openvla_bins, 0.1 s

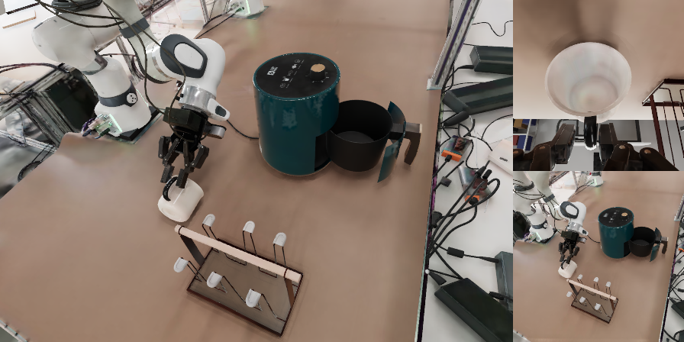R -211 24 721, -27 96 -5, 91 24 -34, 27. Camera 646, -12 -65 -75

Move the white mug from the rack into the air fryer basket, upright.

128 128 129 115 125 133 108
